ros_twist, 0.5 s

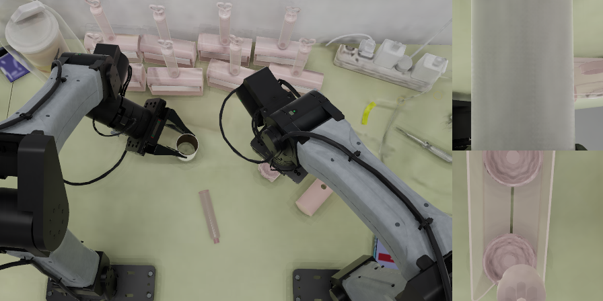R 230 -104 104, 10 -8 -99, -64 -77 -1, 3. L 254 80 90, -23 -77 -60, 94 -34 9, 39. Camera 46 -4 812, 26 1 -96, 2 -100 0

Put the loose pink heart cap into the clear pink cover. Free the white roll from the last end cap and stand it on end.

right_twist: {linear: {x: 0.000, y: 0.000, z: 0.001}, angular: {x: 0.00, y: 0.00, z: 0.00}}
right_gripper: {position: 0.000}
left_twist: {linear: {x: 0.000, y: 0.000, z: -0.001}, angular: {x: 0.00, y: 0.00, z: 0.01}}
left_gripper: {position: 0.034}
